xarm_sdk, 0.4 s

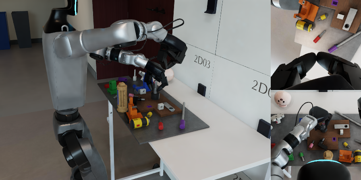R 331 -163 221, -23 -7 -97, 94 26 -24, 0, tips -13 83 122, -12 91 121, -50 44 58. L 371 1 67, -17 -19 -97, 73 -68 0, 15, tips 7 73 122, 10 95 128, 46 41 54. Camera -90 -920 514, 34 85 -40, 93 -37 1
right.set_servo_cartesian([330.8, -162.7, 221.3, -166.3, 0.4, 105.8])
right.set_gripper_position(0)
right.move_thumb(-12.8, 83.2, 121.7)
right.move_index(-12.1, 91.1, 120.5)
right.move_middle(-50.2, 43.9, 58.4)
left.set_servo_cartesian([370.6, 1.2, 67.0, -180.0, 14.8, 47.2])
left.set_gripper_position(136)
left.move_thumb(7.3, 72.6, 121.6)
left.move_index(9.6, 95.2, 127.6)
left.move_middle(46.0, 40.5, 54.1)

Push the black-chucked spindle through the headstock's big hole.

right.set_servo_cartesian([331.0, -162.7, 221.2, -166.3, 0.4, 105.8])
right.move_thumb(-12.7, 83.8, 121.3)
right.move_index(-12.2, 91.6, 120.8)
left.set_servo_cartesian([368.3, 3.2, 62.0, -179.5, 14.9, 47.4])
left.set_gripper_position(0)
left.move_index(9.6, 95.3, 127.7)
